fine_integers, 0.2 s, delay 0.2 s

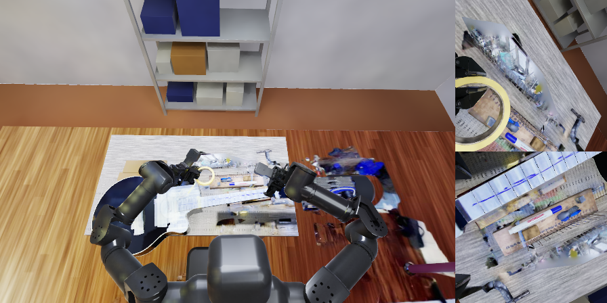R 471 -186 167, 25 21 -95, 91 -38 16, 107. L 538 159 155, 46 -40 -79, -65 -76 0, 13. Camera 59 35 1257, 47 -2 -88, 0 -100 2
47080,-18631,16697,-25311,-17279,-5121,10740,53795,15948,15471,26053,-9710,8851,1259

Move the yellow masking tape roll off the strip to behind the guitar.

49299,-18024,16413,-24383,-19052,-3716,10740,57823,19229,14417,25749,-10252,8646,0
